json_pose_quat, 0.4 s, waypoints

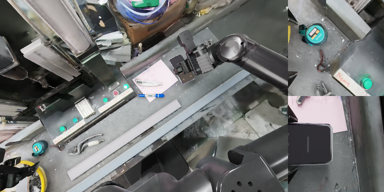R 322 -460 95, 24 -3 -97, -12 -99 0, 75. L 340 352 118, 18 -19 -97, -72 -69 0, 78. Camera 199 -150 759, 16 -11 -98, -55 -83 0
{"right": {"position": [0.322, -0.460, 0.095], "rotation": [0.008, 0.991, -0.060, 0.122], "gripper": 0.075}, "left": {"position": [0.340, 0.352, 0.118], "rotation": [0.051, 0.912, -0.387, 0.122], "gripper": 0.078}}

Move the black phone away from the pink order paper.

{"right": {"position": [0.340, -0.535, 0.059], "rotation": [0.012, 0.986, -0.109, 0.123], "gripper": 0.054}, "left": {"gripper": 0.079}}
